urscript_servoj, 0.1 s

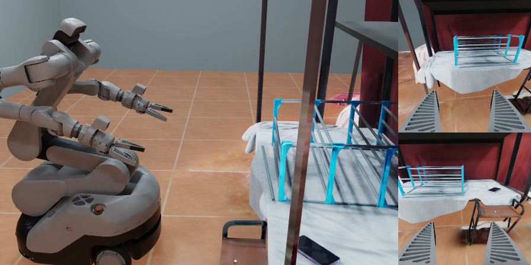R joints -129 3 7 -164 6 -17 6, 334 -248 159, 93 2 -37, 1 -100 -2, 118. L joints 126 -17 -6 -164 6 16 -19, 342 260 169, 94 0 -34, -1 -100 -2, 119. Base. Camera 798 -1733 819, -14 93 -34, 99 15 0
servoj([-2.2488, 0.0517, 0.1299, -2.8698, 0.1000, -0.3025, 0.1052]) # right
rq_move(3) # right
servoj([2.1943, -0.2993, -0.1023, -2.8677, 0.1057, 0.2865, -0.3342]) # left
rq_move(2) # left
set_base([0.000, 0.000, 0.0000])

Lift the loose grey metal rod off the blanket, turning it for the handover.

set_base([0.010, 0.003, 0.0000])
